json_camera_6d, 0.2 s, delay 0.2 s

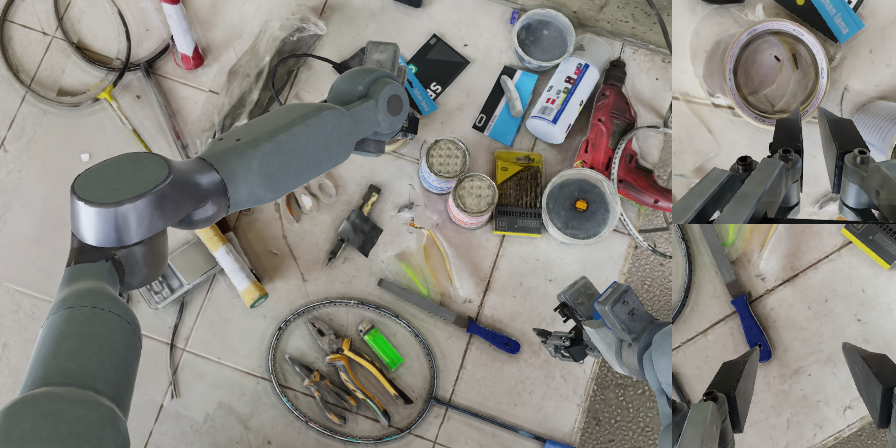R 300 130 1339, -31 -8 95, 74 -65 19, 56. L 88 -143 1458, 17 0 99, 98 13 -17, 12. Camera 1452, 0 -25 -97
{"right": {"position": [0.300, 0.130, 1.339], "rotation": [-0.596, -0.760, -0.259, 0.739, -0.645, 0.193], "gripper": 0.056}, "left": {"position": [0.088, -0.143, 1.458], "rotation": [0.124, -0.992, -0.022, 0.978, 0.126, -0.167], "gripper": 0.012}}

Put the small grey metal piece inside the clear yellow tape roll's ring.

{"right": {"position": [0.300, 0.130, 1.340], "rotation": [-0.596, -0.760, -0.259, 0.739, -0.645, 0.194], "gripper": 0.057}, "left": {"position": [0.093, -0.117, 1.453], "rotation": [0.411, -0.911, 0.005, 0.898, 0.405, -0.171], "gripper": 0.019}}
